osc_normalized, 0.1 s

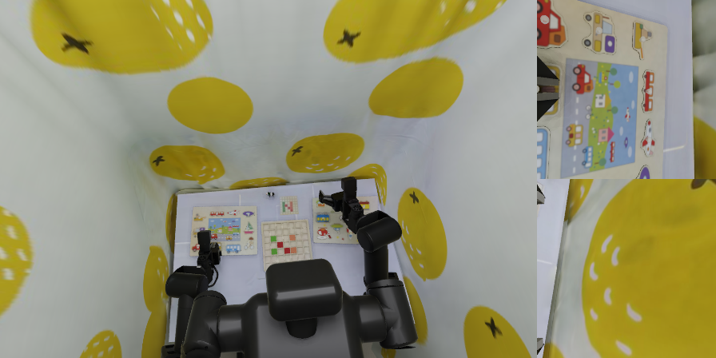R 456 -213 220, 80 15 -58, 17 -99 -3, 107. L 285 301 56, 56 0 -83, 0 -100 0, 7. Camera 51 57 1249, 41 -1 -91, -7 -100 -2

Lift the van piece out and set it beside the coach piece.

[0.000, 0.000, 0.000, 0.000, 0.000, 0.000, -1.00, 0.090, -0.026, -0.009, 0.000, 0.000, 0.000, 0.97]
